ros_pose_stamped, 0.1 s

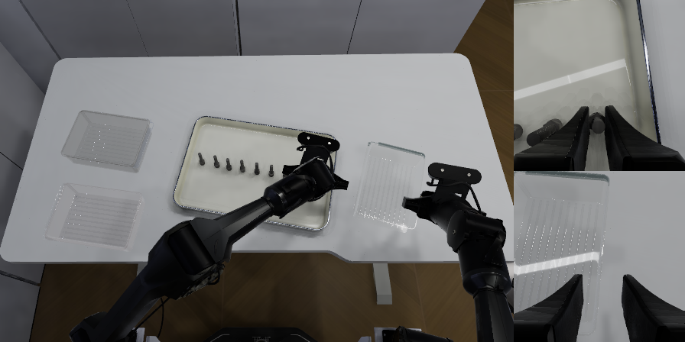R 279 -355 121, 56 -12 -82, -21 -98 0, 29. L 375 -132 35, 43 -13 -89, -28 -96 0, 12. Camera -14 -14 869, 44 2 -90, 1 -100 -2
right_pose: {position: {x: 0.2792, y: -0.3555, z: 0.1209}, orientation: {x: 0.949, y: -0.100, z: 0.297, w: 0.031}}
right_gripper: {position: 0.0293}
left_pose: {position: {x: 0.3755, y: -0.1322, z: 0.0354}, orientation: {x: 0.963, y: -0.139, z: 0.231, w: 0.034}}
left_gripper: {position: 0.0120}

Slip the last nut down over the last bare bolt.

right_pose: {position: {x: 0.2792, y: -0.3556, z: 0.1212}, orientation: {x: 0.949, y: -0.099, z: 0.297, w: 0.031}}
right_gripper: {position: 0.0297}
left_pose: {position: {x: 0.3754, y: -0.1322, z: 0.0301}, orientation: {x: 0.963, y: -0.140, z: 0.227, w: 0.031}}
left_gripper: {position: 0.0000}
